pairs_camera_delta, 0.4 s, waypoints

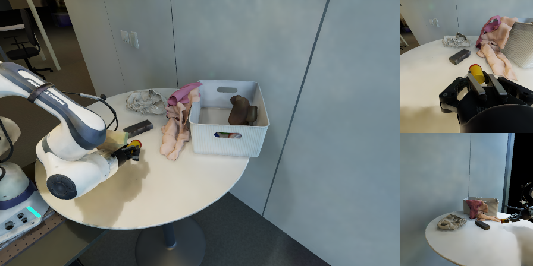R -259 56 826, 18 -19 97, 98 15 -15, 37. Camera 612, 0 -79 -62

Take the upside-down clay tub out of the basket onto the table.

position x=+9 y=+15 z=+10 rotation rx=+0.6 ry=+0.0 rz=-1.8 grip=-37
